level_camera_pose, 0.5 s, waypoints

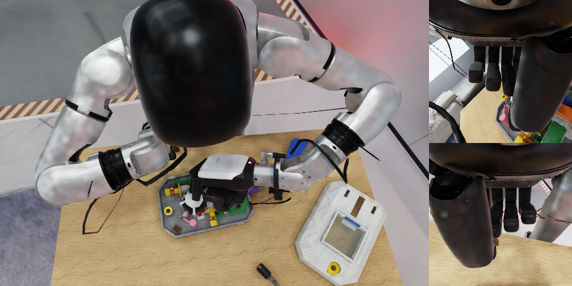R -120 660 272, 6 96 -28, -21 29 93, 11, tips 5 99 210, -9 155 198, -14 78 131, -32 80 122, -51 87 115. L -19 622 123, -13 97 -22, 85 0 -53, 56, tips -54 -80 191, -71 -188 184, -50 -79 119, -66 -79 108, -83 -84 96. Camera 895, 0 92 40, 100 0 0
R470665318506596472479529593011t500500500i500500500m500500500r500500500l500500500 L495655281487597478585500447056t500500500i500500500m500500500r500500500l500500500

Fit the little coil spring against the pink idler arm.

R462661307477596482526523594000 L495655281487597478585500447064i500501500
